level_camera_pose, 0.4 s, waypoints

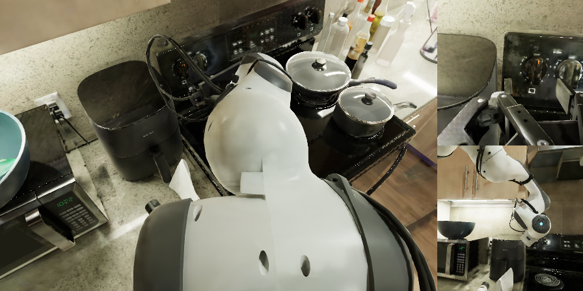R -63 551 644, -60 20 78, 79 -4 62, 53. Camera 883, 0 80 60, 100 0 0
R484638411440520578579496562053

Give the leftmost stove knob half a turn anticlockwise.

R483644419444511582583497556053
